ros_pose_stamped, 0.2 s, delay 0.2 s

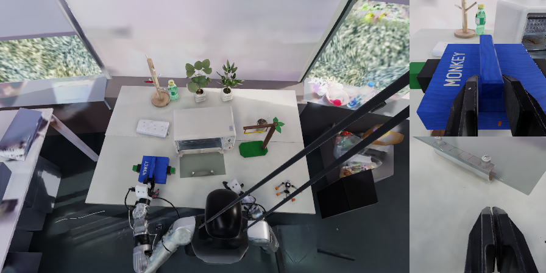R 236 -27 38, 64 64 -42, 70 -71 -1, 0. L 219 320 149, 99 -3 -13, -3 -100 3, 18. Camera -84 47 1137, 47 3 -88, 5 -100 -1
right_pose: {position: {x: 0.2362, y: -0.0268, z: 0.0376}, orientation: {x: -0.780, y: -0.318, z: -0.496, w: 0.208}}
right_gripper: {position: 0.0000}
left_pose: {position: {x: 0.2188, y: 0.3200, z: 0.1494}, orientation: {x: 0.751, y: -0.002, z: 0.660, w: 0.021}}
left_gripper: {position: 0.0178}

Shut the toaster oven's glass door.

right_pose: {position: {x: 0.2362, y: -0.0267, z: 0.0376}, orientation: {x: -0.780, y: -0.318, z: -0.496, w: 0.209}}
left_pose: {position: {x: 0.2184, y: 0.3236, z: 0.1550}, orientation: {x: 0.746, y: -0.002, z: 0.666, w: 0.013}}
left_gripper: {position: 0.0000}
